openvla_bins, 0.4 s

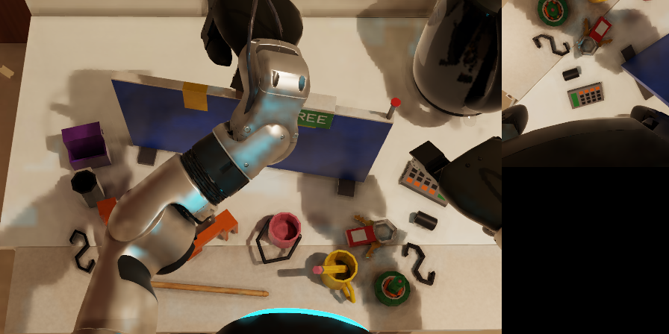R 239 33 768, -10 21 97, -73 -68 8, 95, tips -33 24 124, -36 133 122, -56 44 54. L -4 -113 717, -29 33 90, 18 -91 39, 20, tips 6 73 129, 3 99 133, 43 41 59. Camera 871, 2 -40 -92

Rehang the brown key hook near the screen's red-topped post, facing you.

128 128 128 128 128 128 255 128 128 128 128 128 128 128 128 128 128 127 126 128 128 128 19 128 128 128 128 128 128 128 128 128
